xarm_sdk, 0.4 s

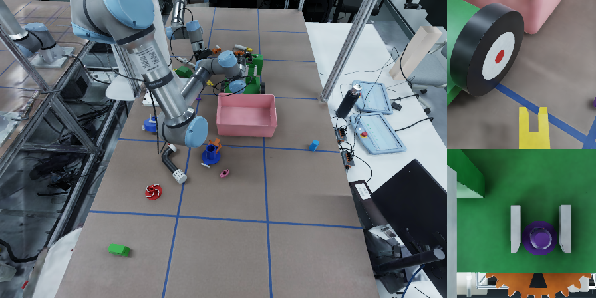R 444 44 283, 2 100 0, -100 2 1, 65. L 245 67 70, 25 -41 -88, -85 -53 1, 27. Camera 420 -1132 1012, -3 57 -82, 100 5 0
right.set_servo_cartesian([444.0, 44.4, 282.6, 102.0, 89.4, -169.1])
right.set_gripper_position(633)
left.set_servo_cartesian([245.4, 67.3, 70.3, 179.5, -28.7, -57.5])
left.set_gripper_position(260)

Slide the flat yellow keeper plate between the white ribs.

right.set_servo_cartesian([444.3, 44.4, 282.7, 102.5, 89.4, -168.6])
right.set_gripper_position(628)
left.set_servo_cartesian([246.3, 67.6, 102.8, 179.6, -28.7, -57.5])
left.set_gripper_position(8)
